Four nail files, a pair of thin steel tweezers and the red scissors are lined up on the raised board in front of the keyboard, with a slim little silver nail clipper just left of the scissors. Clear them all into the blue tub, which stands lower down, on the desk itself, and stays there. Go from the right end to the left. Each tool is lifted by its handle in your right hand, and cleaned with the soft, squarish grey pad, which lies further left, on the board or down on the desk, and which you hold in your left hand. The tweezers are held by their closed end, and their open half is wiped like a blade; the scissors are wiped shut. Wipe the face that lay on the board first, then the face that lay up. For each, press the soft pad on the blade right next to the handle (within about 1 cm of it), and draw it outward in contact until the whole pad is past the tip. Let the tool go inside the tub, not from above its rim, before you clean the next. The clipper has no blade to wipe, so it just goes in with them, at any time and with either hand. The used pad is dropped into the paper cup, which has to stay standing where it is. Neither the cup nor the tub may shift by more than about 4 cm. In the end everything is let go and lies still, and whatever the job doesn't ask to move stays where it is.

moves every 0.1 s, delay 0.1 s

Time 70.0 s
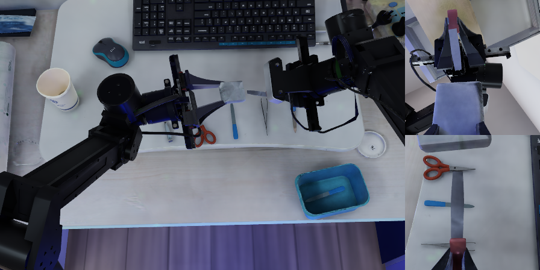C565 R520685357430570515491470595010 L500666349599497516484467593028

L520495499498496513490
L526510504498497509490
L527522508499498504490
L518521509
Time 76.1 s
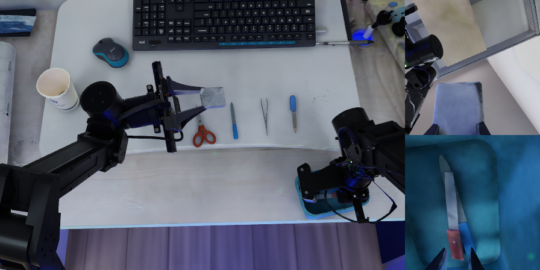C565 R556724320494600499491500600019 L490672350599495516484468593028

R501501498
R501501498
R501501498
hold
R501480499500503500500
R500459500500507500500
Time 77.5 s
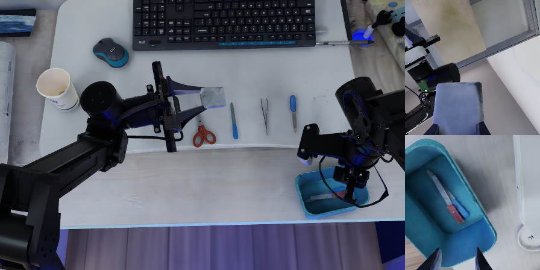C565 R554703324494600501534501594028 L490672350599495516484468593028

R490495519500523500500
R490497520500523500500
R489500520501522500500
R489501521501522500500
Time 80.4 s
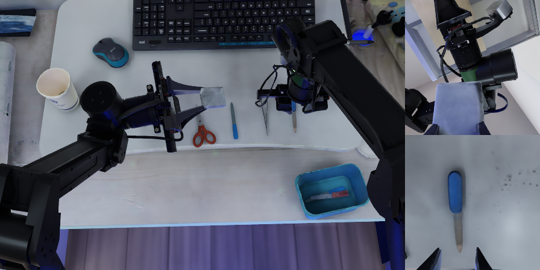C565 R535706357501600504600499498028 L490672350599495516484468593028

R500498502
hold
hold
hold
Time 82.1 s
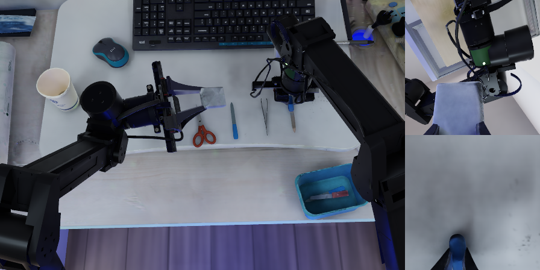C565 R533715367500600507600500498011 L490672350599495516484468593028

R502505499499500499489
R502493499497505503490
R501481499496511506490
R501476498495516509490
R497475497495518511490
R495480495494518512490
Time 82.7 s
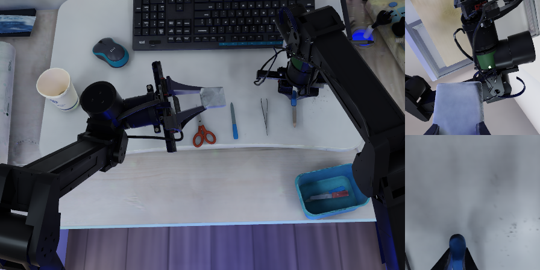C565 R534709368495600504599505485011 L490672350599495516484468593028

R495482494494519512490
R494481495495519512490
R492478495496519513490
R490475495497519513490
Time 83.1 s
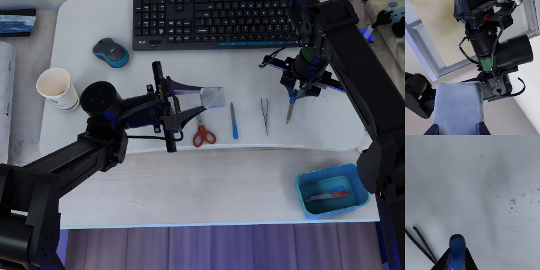C565 R533706366483599499591515461011 L490672350599495516484468593028

R490474495497519513490
R489477494496519513490
R489478494496519513490
R488478494497520513490
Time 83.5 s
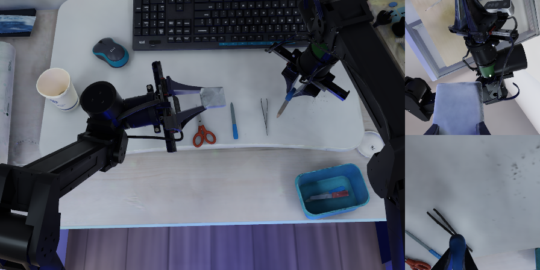C565 R531699364471596499577523440011 L490672350599495516484468593028

R487478494497520514490
R486478494497519514490
R485479494497519514490
R485480494497519513490
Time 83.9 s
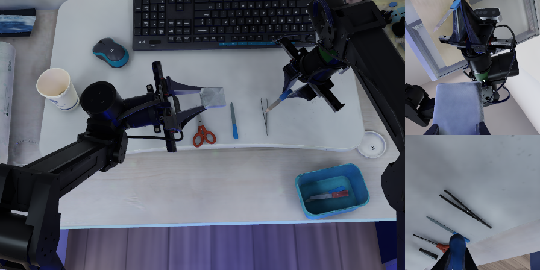C565 R527695361459591503556528422011 L490672350599495516484468593028

R485480494497519513490
R486481494497518513490 L511505502
R487482495498515512490 L519508504
R488484496499512510490 L522509504
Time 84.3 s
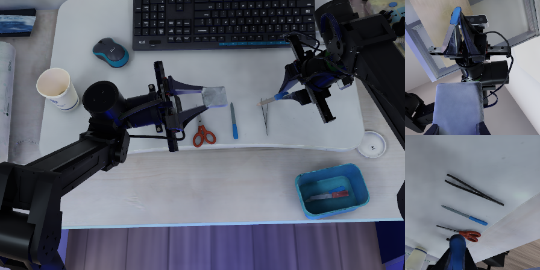C565 R525691359450586510532529410011 L492673350599495516484469594028

R490487498500507507490 L513505503
R491487498500505506490 L510504503
R492488498500505506490 L511504502
R492487497500505506490 L512505502
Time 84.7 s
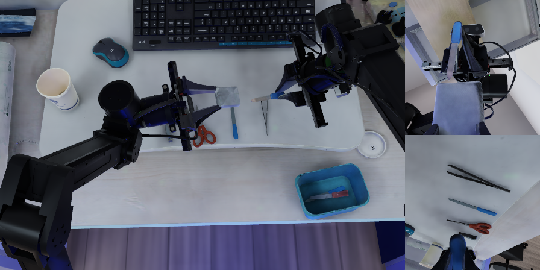C565 R523689358446583514521529407011 L498676352599495516483469594028

R493488498500504506490 L510504502
R493488498500504506490 L508504502
R494489497500503505490 L508503501
R493488497501503505490 L508503501
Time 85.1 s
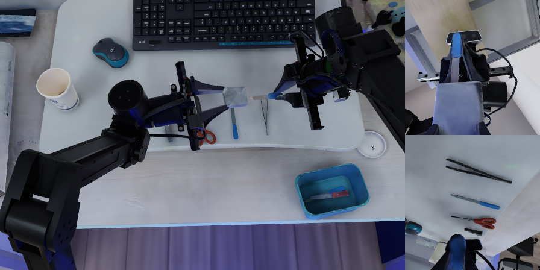C565 R521688357444582516514528405011 L501677352599495516484469594028

R493488497501503505490 L508503501
R494489499501502505490 L505502501
R495490499501500504490 L503501500
R496491499501499503490
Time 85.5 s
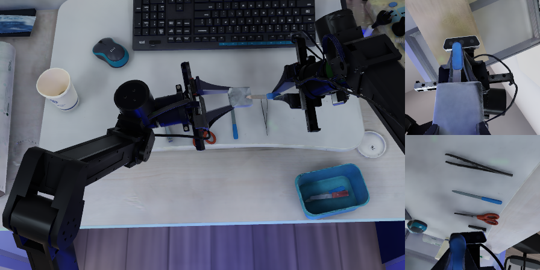C565 R521687357443580518509528405011 L503678353599495516484469594028

R496492499
R496492499
R497493499
R498494500
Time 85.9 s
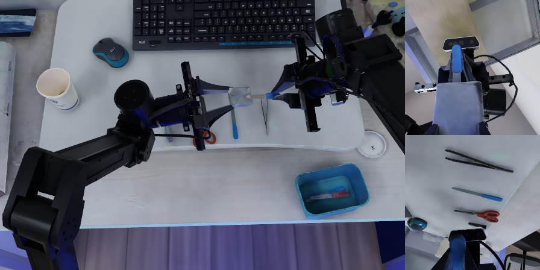C565 R520686357442579518509529405011 L503678353599495516483469593028

R499497500
hold
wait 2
L509500501501500499490
L519501501501501498490
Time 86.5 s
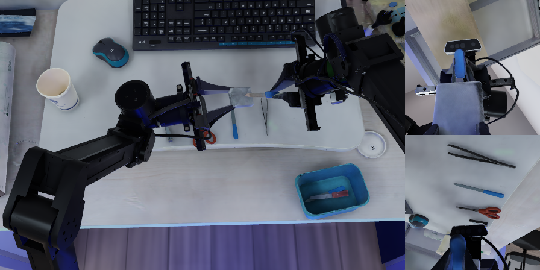C565 R520685357441579518509529405011 L504678353599495516483468593028

L518498500
L511493499
L504493500
L501496500
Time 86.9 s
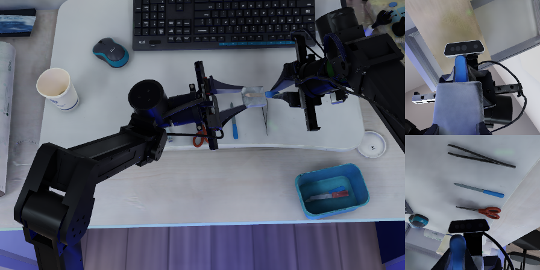C565 R520685357441579519509529405011 L510678353599494515484468593028

L497493498
L494491497
L488487495
L484485494
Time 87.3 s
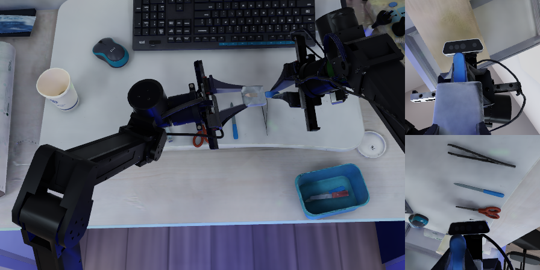C565 R520685357441579518509529405011 L509677353599494515483468593028

L480482492
L480481490
L479481490
L479481490
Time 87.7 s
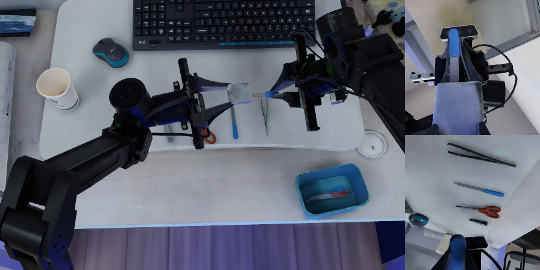C565 R520685357441578518510530405011 L502671351598494517482468593028

L488482491500500503490
L497483492499499507490
L511488494498497511490
L519491497499496513490
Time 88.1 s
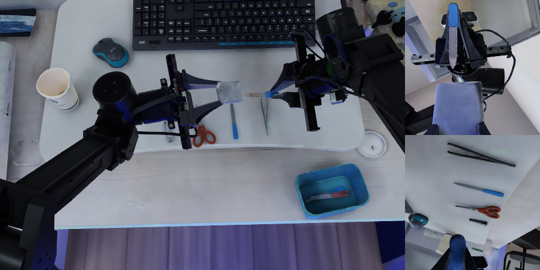C565 R520685356441578518510529405011 L499664348599499517484467593028

L526506502499497509490
L527519507499499504490
L522522509
L516518508
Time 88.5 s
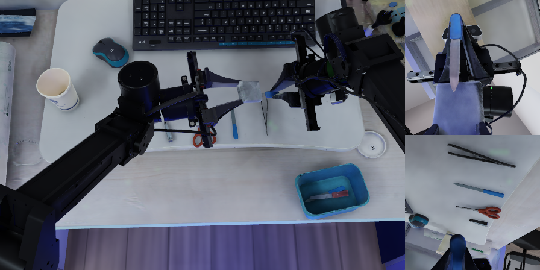C565 R520685357441579519509530405011 L508668349598509519484468593028

L513512509
L506512507
L497511504
L495504502
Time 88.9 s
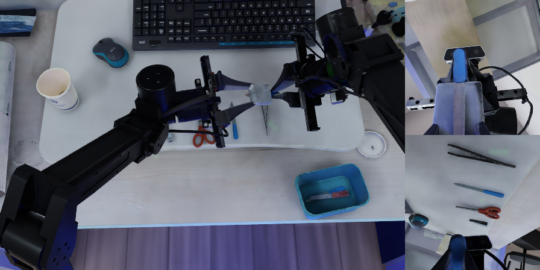C565 R520685357441579519509530405011 L512674352598509520484467593028

L496502500
L494499499
L491497498
L486492495
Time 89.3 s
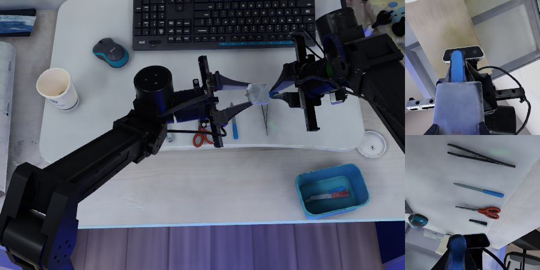C565 R519685356441579518510530405011 L511675352598508520484466593028

L482488494
L478484492
L477484491
L477484491
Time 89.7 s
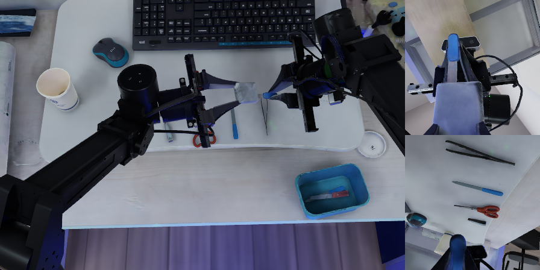C565 R519685356441579518510530405011 L505670351598508520483466593028

L477485491
L485491493
L494496495
L499500496
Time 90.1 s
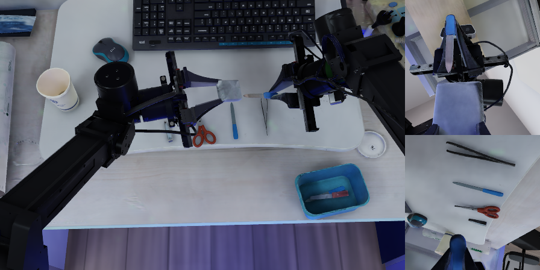C565 R519685356441579518510530405011 L498665349597508521483467593028

L499500496
L499499496
L499499497
L499498498
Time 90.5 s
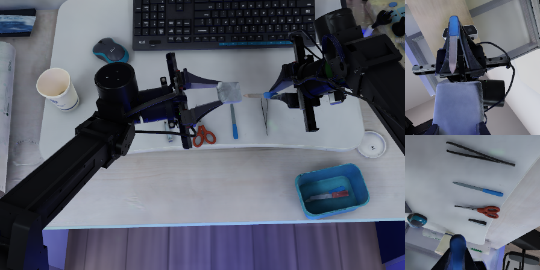C565 R519685356441579518510530405011 L498665348598508520483467593028

L499498499
hold
hold
hold
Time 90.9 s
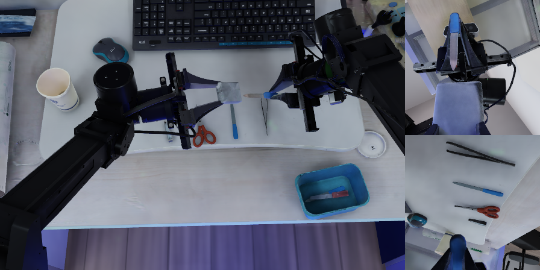C565 R519685356441579518510530405011 L498665348598508520484467593028

hold
R509505491499499495490 L495502499500499499490
R519510481498499491490 L491504498500499498490
R526513475498498487490 L489504499501498497490
R528512475499498486490 L490502498501498497490
R528514476498498486490 L490501498501498497490
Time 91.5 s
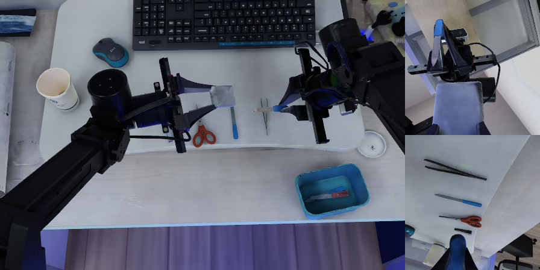C565 R525688349449585514514525404011 L495667347597506522482467593028

R528514475498498486490 L489501498501498497490
R528514475498498485490 L489502499501498497490
R528514475498497485490 L489502499501498497490
R529514475498497485490 L490502498501498497490
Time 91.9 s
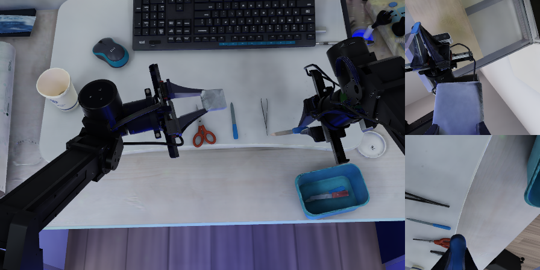C565 R534693339462592510521519404011 L491669346597503524478467592028

R529514475498497485490 L490502498501498497490
R529513475498498485490 L489502499501498497490
R529514475498498486490 L489502499501498497490
R528517476498497486490 L489503499500498497490
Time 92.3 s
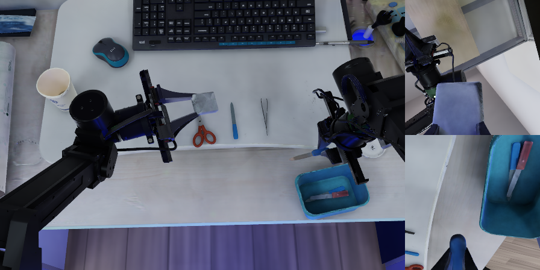C565 R544698330478597506526512404011 L486670345596500527475467591028

R527520478498497485490 L489504499500498497490
R523526482498497484490 L489504499500498497490
R519529486498498485490 L489505499500498497490
R513531493499498488490 L494503500
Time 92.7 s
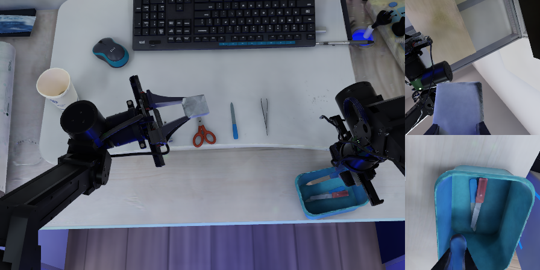C565 R552706321493600502530504405011 L482671344596496529472467590028

R509529498500499490490 L498502501
R507524500500499492490
R505519501500499494490 L500502502
R505516501500500496490 L500502502
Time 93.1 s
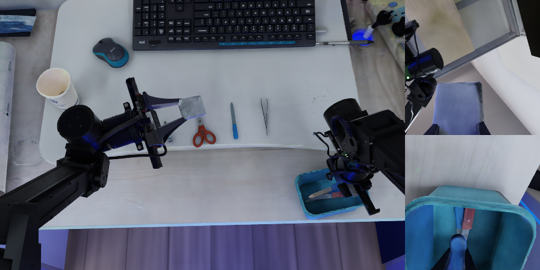C565 R554716320502600500533500406011 L481671344596495529471467590028

R504514501501500497490 L500502502
R504512501
R504510500
R504510500500500497490
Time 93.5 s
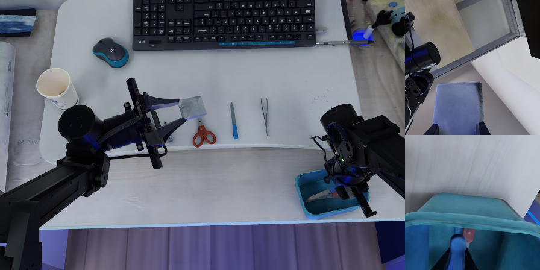C565 R554720320503600501533500406011 L481672344596495529471468590028

R504510500500500497490
R505507500500501497490
R505505500
R504504500
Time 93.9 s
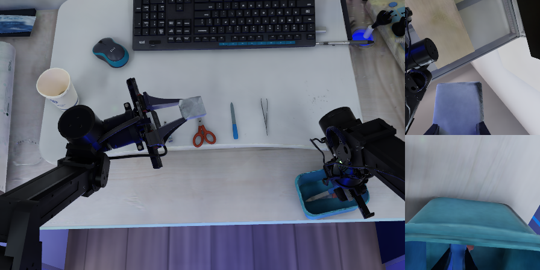C565 R554723320503600501533500406011 L481672344596495529471468590028

R504504499500500497514
R505504499500500497510
R505503499500500497507
R505502499
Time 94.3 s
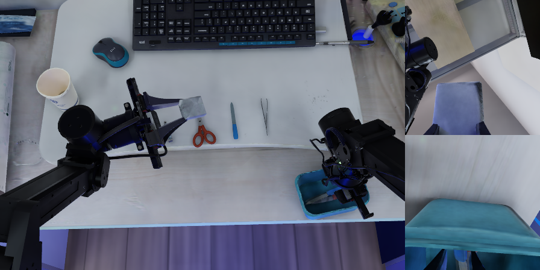C565 R554724320503600501533500406020 L481672344596495529471468590028

R505502499
R505502499
R503501500
hold
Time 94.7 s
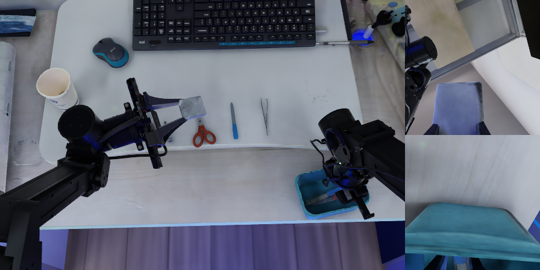C565 R555724320505600501533499406020 L481672344596495529471468590028

hold
R500478500500497500500
R500456500500494500500
R498451501500487500505
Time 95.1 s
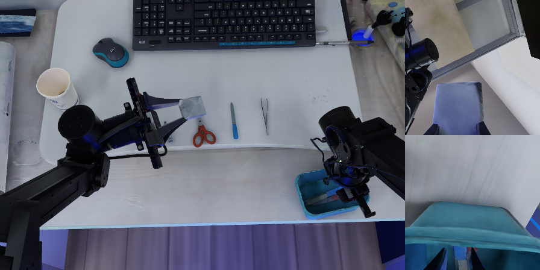C565 R555720320506600501534499406020 L481672344596495529471468590028

R498460500499482499505
R493470503498479499500
R488474509499478499500
R481484514499477500500
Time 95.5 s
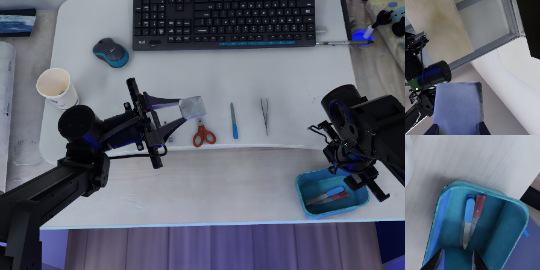C565 R553705323505600503553500415024 L481672344595495529471468590028

R479491517499477499500
R477498519500478500500
R476502521500478500500
R476505521500478500500
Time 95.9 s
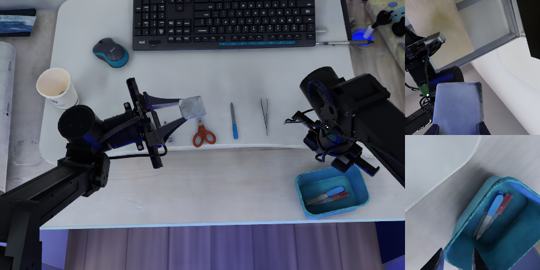C565 R545702330505600504574499433024 L481672344595495529471468590028

R476505521500478500500
R476505522501478500500
R476505522501478500500
R475505521501478500500
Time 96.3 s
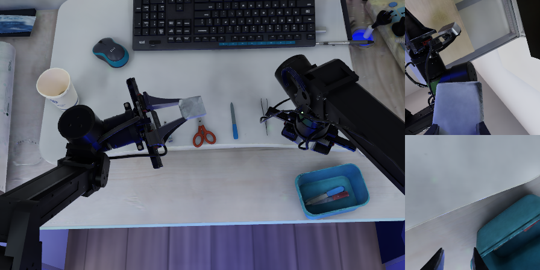C565 R536705338504600505589499455024 L481672344595495529471468590028

R475504521500478500500
R485502512500485500500
R487502510500487500500
R486501512500487501500
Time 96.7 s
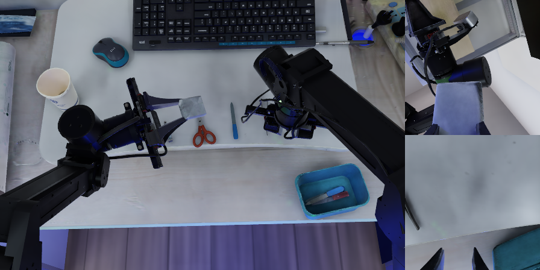C565 R529707345503600505597498476024 L481672344595495529471468590028

R484503513500486501500
R490502507499491501500
R491500505499492501500
R491499505500493501500
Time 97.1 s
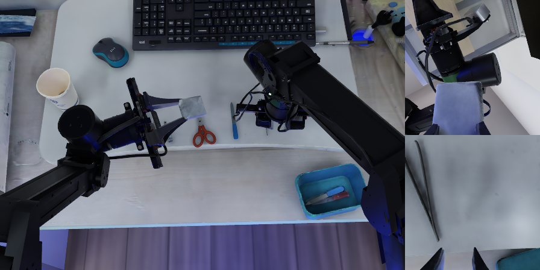C565 R525708349503600506599498489024 L481672344595495529471468590028

R490500505500493501500
R491501504500493501500
R492500504499494501500
R492500504499494501500
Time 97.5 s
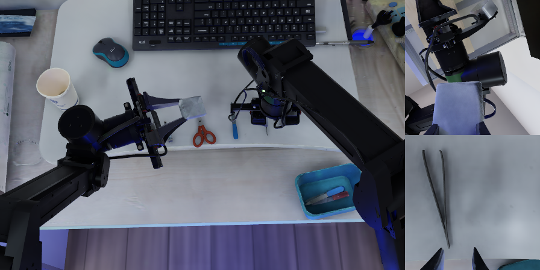C565 R522709351502600506600498497024 L481672344595495529471468590028

R492500504500494501500
R494500502500495501500
R496499501500497502500
R497498500
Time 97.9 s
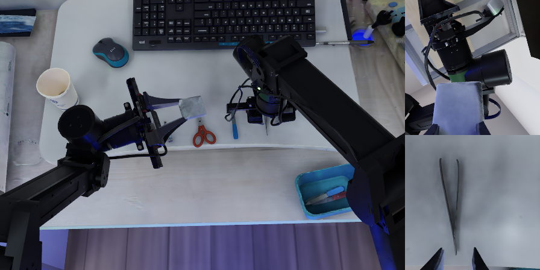C565 R521709353502600506600498502024 L481672344595495529471468590028

R497498500
R498498501
R498498501
R498499500
hold
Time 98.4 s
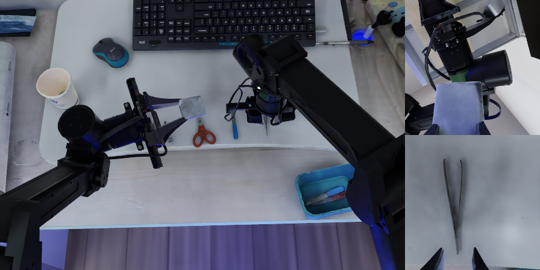C565 R520709353501600506600499503024 L481672344595495529471468590028

hold
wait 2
R499508500
R498516500
R498516501
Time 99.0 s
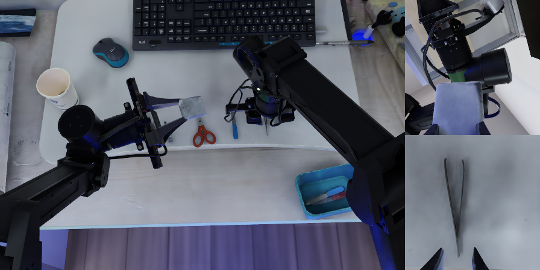C565 R520711353501600506600499504024 L481672344595495529471468590028

R498512501
R499509500
R499508500
R499505500500499500475
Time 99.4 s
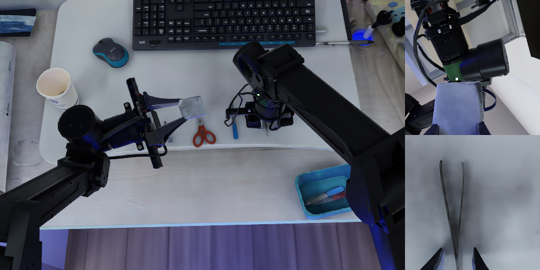C565 R520715353501600506600499504024 L481672344595495529471468590028

R499504500500499500475
R500505500499500499487
R500505499
R500505499
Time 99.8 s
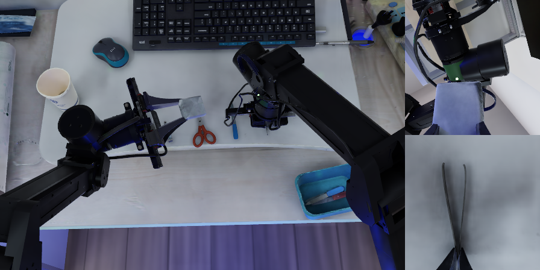C565 R519715353500600507600500504004 L481672344595495529471468590028

R500504499
R500494499502494501496
R500483499505488502496
R500480500508482503496
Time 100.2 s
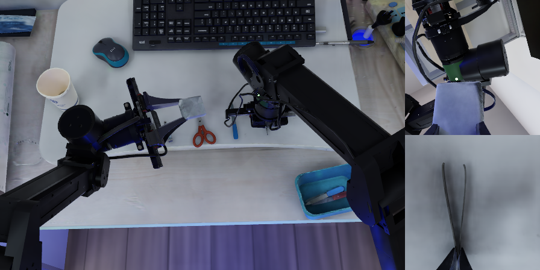C565 R520715353500600507600500508004 L481672344595495529471468590028

R499478502510480505496
R497478505512479506496
R497480505511479506496
R497480505511479506496
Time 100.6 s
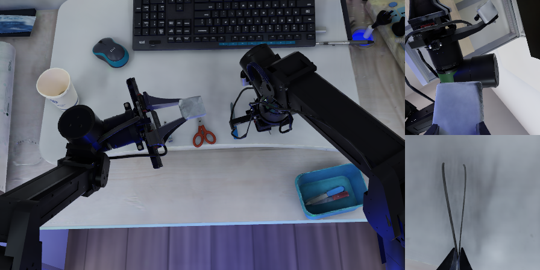C565 R519710352492599515595502532004 L481672344595495529471468590028

R497479504512479506496
R498479505512479506496
R497478505512479507496
R497479505512479507496
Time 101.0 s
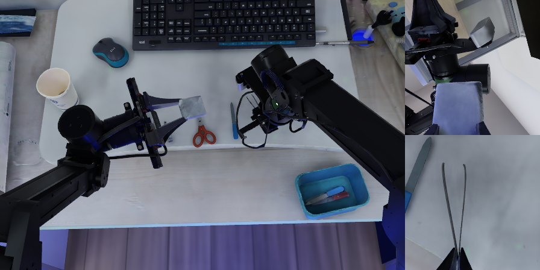C565 R519706352482596522583503556004 L481672344595495529471468590028

R497479505512479507496
R497479505512479506496
R497479505512479506496
R498478504512479506496
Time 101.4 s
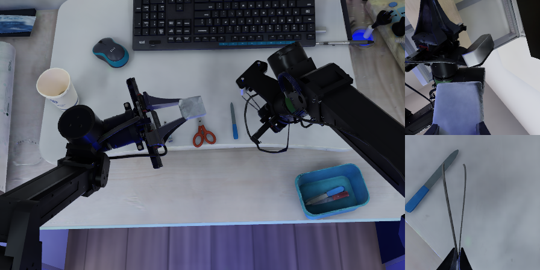C565 R519702353469591526566501575004 L481672344595495529471468590028

R498478504512479507496
R498478504512478507496
R498479504512478507496
R498479504512478507496
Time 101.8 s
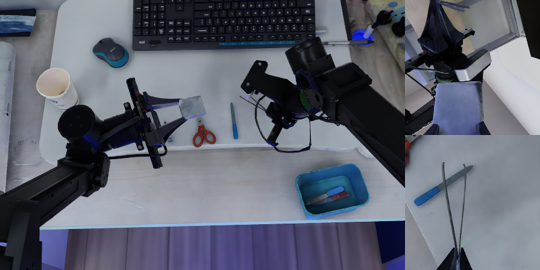C565 R519698354456586527546496589004 L481672344595495529471468590028

R498478503512478507496
R499478503512478507496 L511502504500502500490
R499477504512478507496 L523505508500504500490
R499478503512478507496 L530508509500505500490
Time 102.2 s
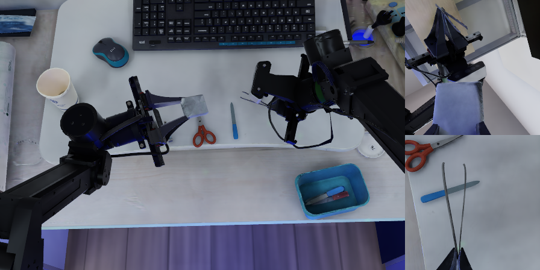C565 R520694356444580523522487597004 L483672346596495528472468590028

R499481502511478506496 L529508509500505500490
R500483501510480506496 L526507509500505500490
R500484500509483505496 L523506508500504500490
R499485500507485505496 L519505506500503500490
